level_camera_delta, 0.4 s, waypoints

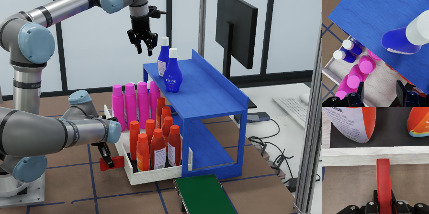R -196 939 1451, 30 95 8, 27 0 -96, 18. L -66 587 1754, 11 98 16, 82 0 -57, 51. Camera 1005, 0 43 90, 100 0 0

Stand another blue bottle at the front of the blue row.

R501496500501500500483 L607405381495486503499
